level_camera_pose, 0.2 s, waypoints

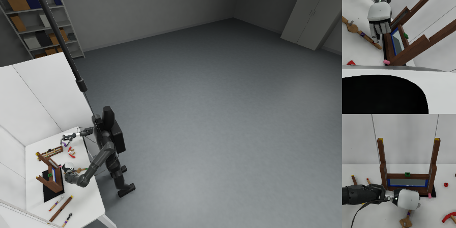R -1158 1530 1027, -3 26 -96, -68 -72 -18, 44, tips -61 120 175, -55 187 167, -41 122 106, -58 127 97, -85 124 93. L -1081 1657 785, -66 74 -11, -19 -2 98, 21, tips -6 131 184, -6 173 179, 5 124 115, 24 130 113, 45 130 116. Camera 1692, 0 72 70, 100 0 0
R210882507497526404432428482044t500500500i500500500m500500500r500500500l500500500 L230914446434574489481498598021t500500500i500500500m500500500r500500500l500500500

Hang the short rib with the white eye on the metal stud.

R210883507497526403432429482050 L236911444435575490482497598028t500501500i500499500
